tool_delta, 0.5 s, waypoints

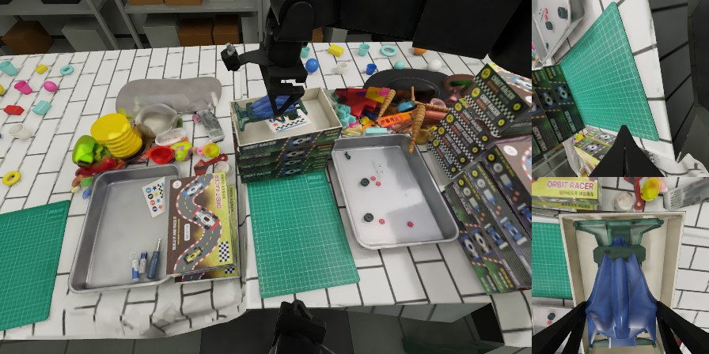R 13 341 386, -14 99 -2, -20 -1 98, 68. L 52 483 14, 18 75 64, -21 67 -71, 0. Base. Camera 567, -1 86 50, 100 1 0

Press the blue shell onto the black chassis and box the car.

R493505518499500499487
